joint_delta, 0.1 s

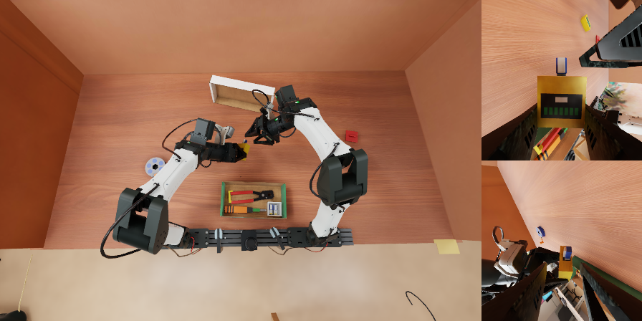R joints 16 114 91 -58 -49 29, 358 -18 143, -11 75 -65, -21 -66 -73, 48. L joints -19 92 55 -27 42 -17, 298 32 114, 11 -74 -67, -23 -67 70, 56. Camera 39 25 878, 30 0 -95, -1 -100 0

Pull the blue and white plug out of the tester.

R516524484536505531501 L500500500500500500459
